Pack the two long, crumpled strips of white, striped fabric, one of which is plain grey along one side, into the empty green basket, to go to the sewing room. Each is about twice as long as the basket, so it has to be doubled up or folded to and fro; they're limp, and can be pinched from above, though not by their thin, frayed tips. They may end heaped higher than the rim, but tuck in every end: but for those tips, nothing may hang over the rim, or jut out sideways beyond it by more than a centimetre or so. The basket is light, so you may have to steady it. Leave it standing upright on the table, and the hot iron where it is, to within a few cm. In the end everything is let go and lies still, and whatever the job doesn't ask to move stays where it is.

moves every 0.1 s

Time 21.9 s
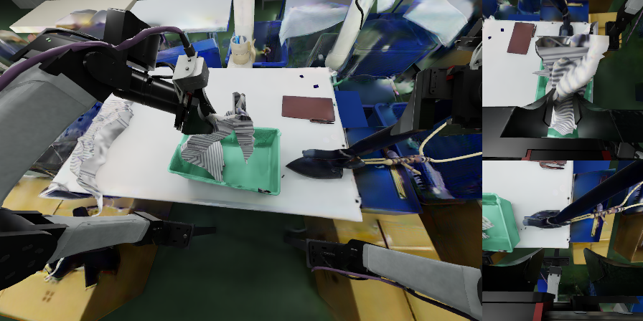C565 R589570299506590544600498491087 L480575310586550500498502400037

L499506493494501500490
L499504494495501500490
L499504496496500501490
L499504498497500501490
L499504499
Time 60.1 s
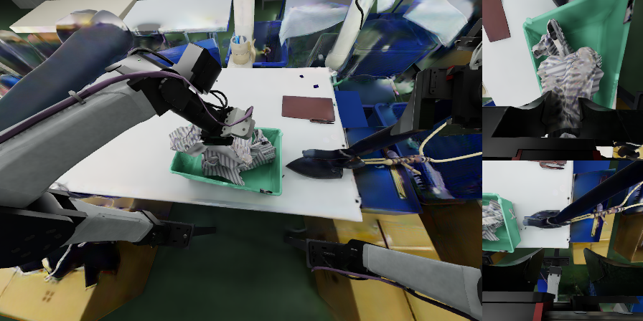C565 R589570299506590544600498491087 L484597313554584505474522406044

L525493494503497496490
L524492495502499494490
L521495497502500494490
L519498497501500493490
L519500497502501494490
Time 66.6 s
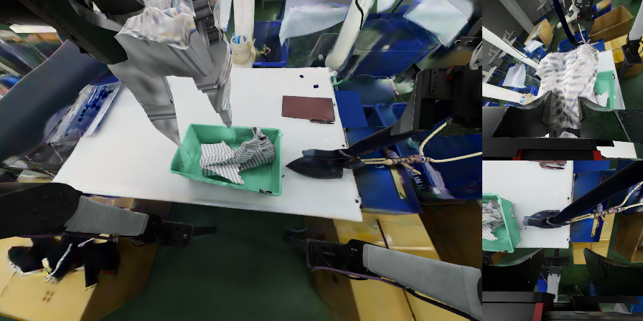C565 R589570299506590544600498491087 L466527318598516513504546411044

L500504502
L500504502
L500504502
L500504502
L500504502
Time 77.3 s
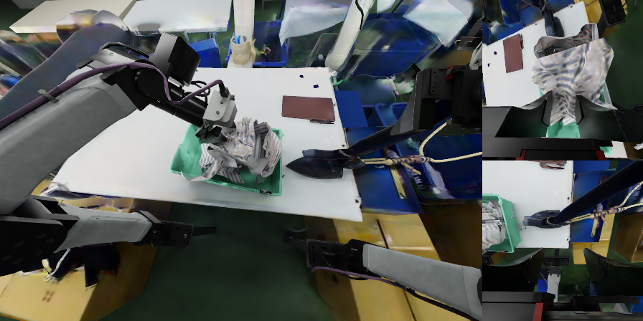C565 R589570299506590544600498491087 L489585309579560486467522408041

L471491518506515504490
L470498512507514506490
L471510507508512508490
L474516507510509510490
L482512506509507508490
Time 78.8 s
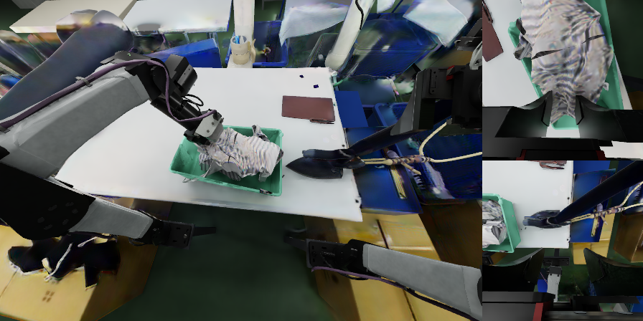C565 R589570299506590544600498491087 L473602314560578483451520415041

L501498507509499502490
L502495507509499501490
L502493507508500500490
L503490506508500499490
L503489506508500499490
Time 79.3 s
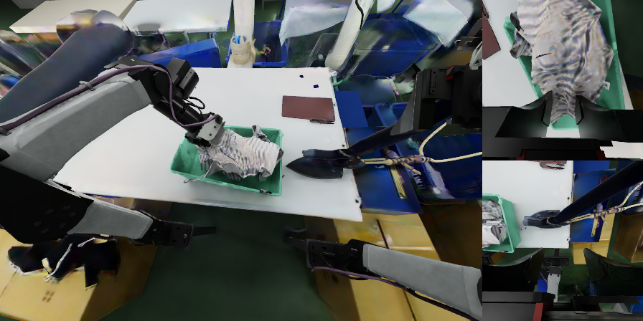C565 R589570299506590544600498491087 L473604314559579485452520415041

L503489506507500499490
L502490505507500499490
L502491505506500499490
L502493504504500500490
L501497503
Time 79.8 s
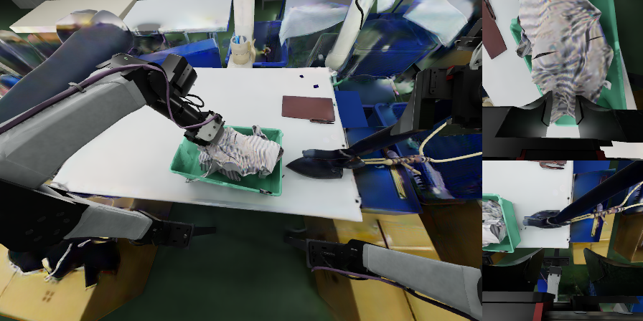C565 R589570299506590544600498491087 L473601315559580489452524416041

L501499502
L501499502
L501498502
L501498502
L501498502
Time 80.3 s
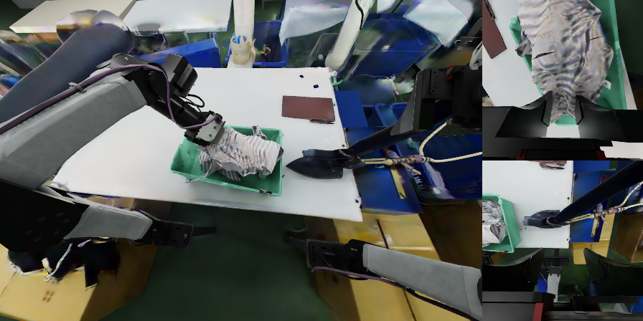C565 R589570299506590544600498491087 L473601315559580489452525416041

L501498502
hold
hold
hold
hold
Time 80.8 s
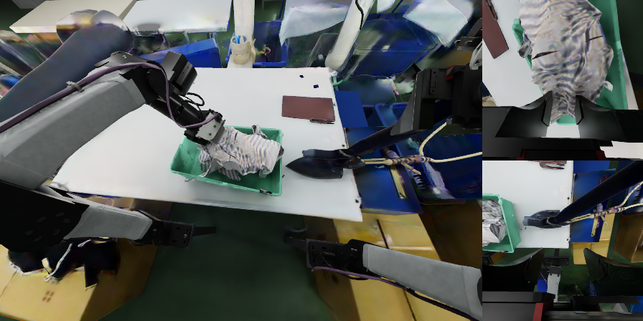C565 R589570299506590544600498491087 L473600315559580490452526416041

hold
L500502500
L500502500
L500502500
L495504502
L491505503500499500490
L488506504
L489505503
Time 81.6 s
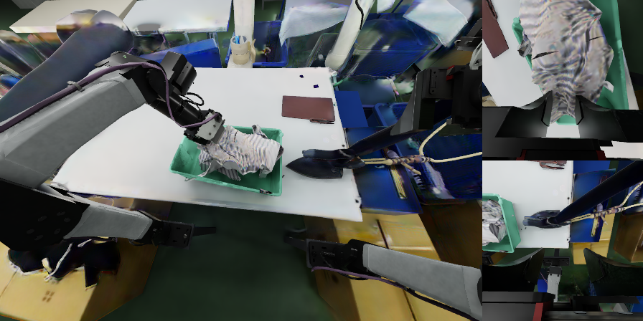C565 R589570299506590544600498491087 L473601316559580491452526416041

L488506503500499501490
L488507501
L487508501500499501490
L485509501
L485510501
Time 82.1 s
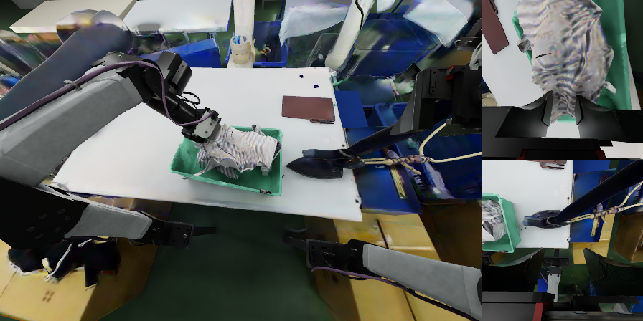C565 R589570299506590544600498491087 L470601318559580492453527416041

L488509499
L490508498
L492508496
L492508496
L492509496
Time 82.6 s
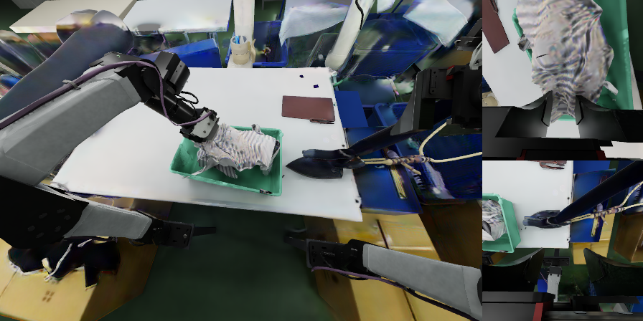C565 R589570299506590544600498491087 L469601318559580493453527416041

L492508496
L494506497
L497502498
hold
hold
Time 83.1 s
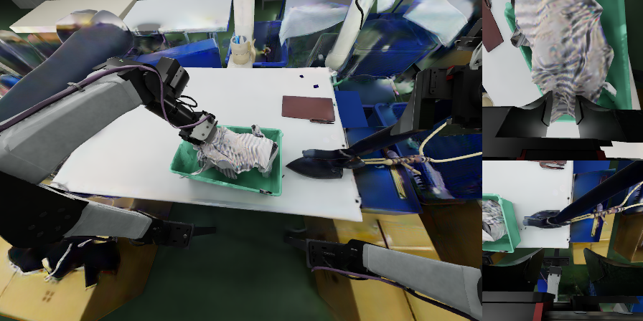C565 R589570299506590544600498491087 L468604318559581491453525415041

L500498499
L500498500
L500498500
L500498499
L500498499
hold
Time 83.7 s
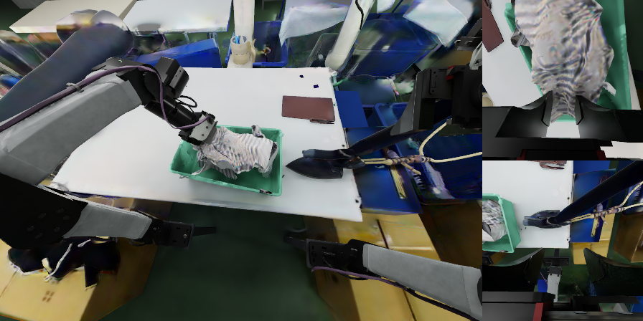C565 R589570299506590544600498491087 L467604317559581491453525416041

hold
hold
hold
hold
L500499501500499500540
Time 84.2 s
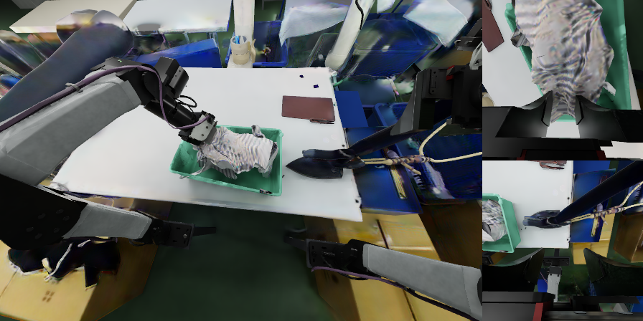C565 R589570299506590544600498491087 L467603317559581492453525416043

L500499501500499500540
L500499501500499500540
L500499501500499500509
L500500501500499500505
L500500501
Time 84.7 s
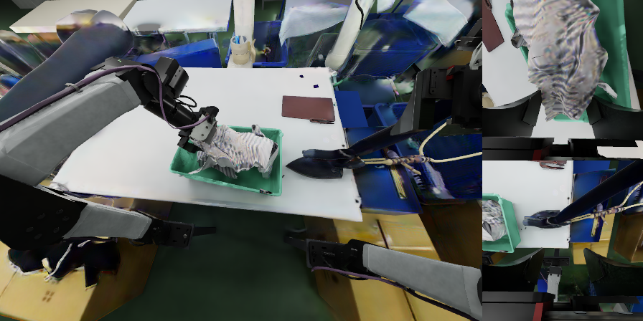C565 R589570299506590544600498491087 L467603317559581492453525416086

hold
hold
L496486500
L491472501
L487454501500498500500
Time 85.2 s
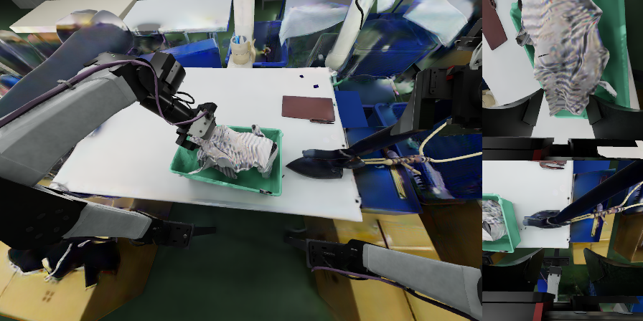C565 R589570299506590544600498491087 L466598319560580495455528415086

L485445497498497500500
L488455489493492500500
L493468483489487499500
L498483480485481499500
L502485481485477497500
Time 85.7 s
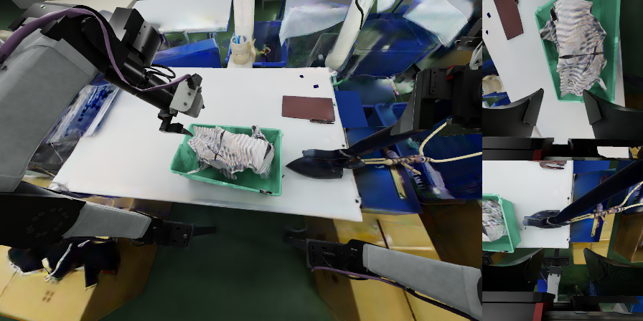C565 R589570299506590544600498491087 L463583319561579503469527409086

L505481483488476496500
L507480486490475496500
L510481489491475496500
L511483494492474496500
L510484497493474496500
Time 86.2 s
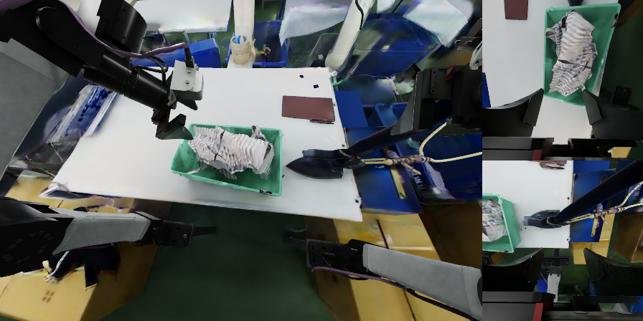C565 R589570299506590544600498491087 L464576313562577512500515401086

L510483499493473496500
L510482499494473496500
L511481500495473496500
L511478501496473495500
L510475501497473495500
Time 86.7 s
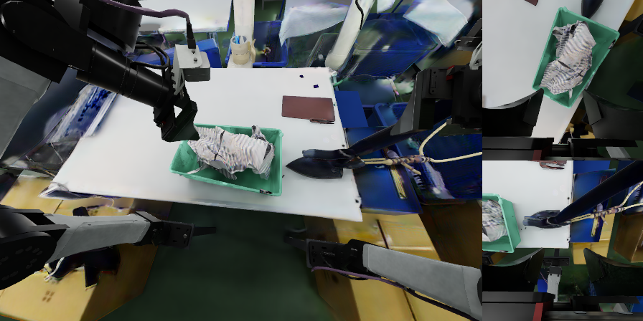C565 R589570299506590544600498491087 L467572310558578523532504405086

L508479504500480496500
L506485505502487497500
L505490507503493498500
L505491507504497498500
L506492507504499498500
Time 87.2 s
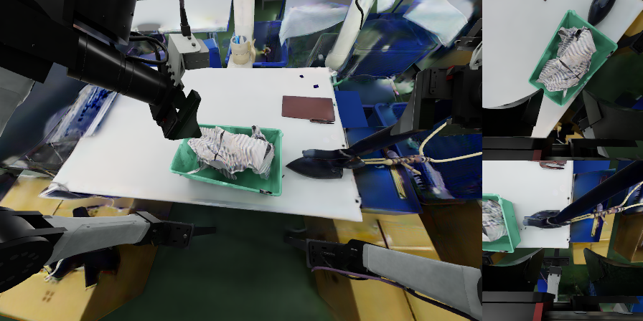C565 R589570299506590544600498491087 L467569309555578529545501411086

L507491507505500498500
L506492506504500498500
L505494505503501499500
L502497504
L501500502
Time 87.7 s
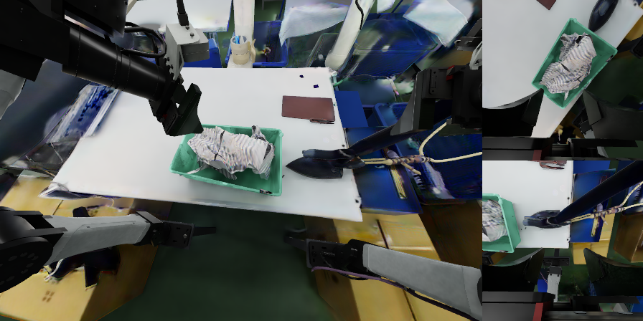C565 R589570299506590544600498491087 L469566311557576532546504411086

L501503502
L501504501
L500504501
L500504501
L500503501
L500503500
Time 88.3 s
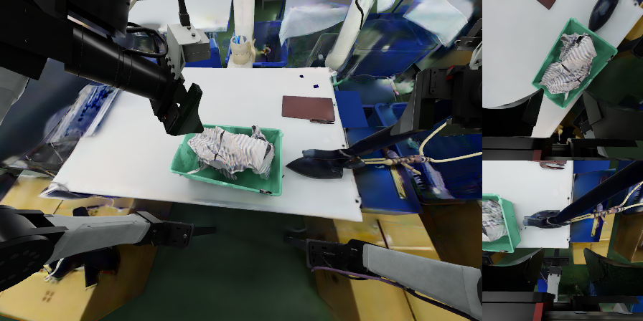C565 R589570299506590544600498491087 L469567311557576532546503411086

hold
hold
hold
hold
hold
hold
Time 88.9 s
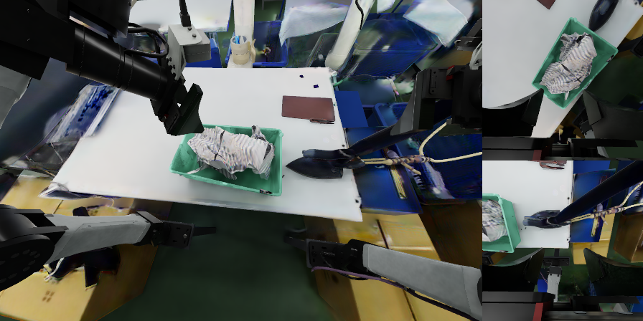C565 R589570299506590544600498491087 L469567311557576532545503411086

hold
hold
hold
hold
hold
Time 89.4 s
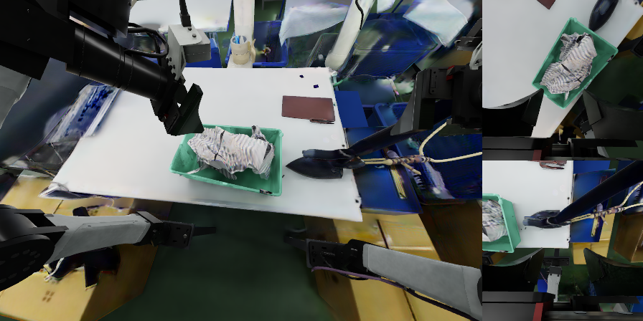C565 R589570299506590544600498491087 L469567311557576532545503411086

hold
hold
hold
hold
hold
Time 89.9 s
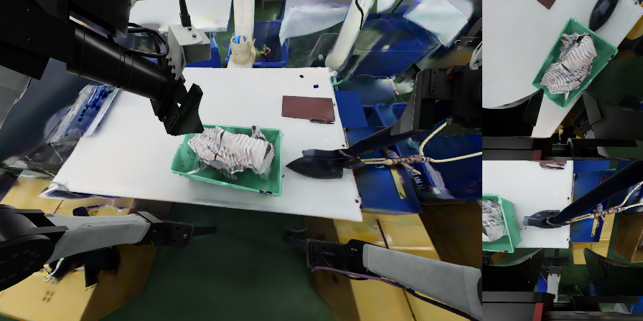C565 R589570299506590544600498491087 L469567311557576532545503411086

done
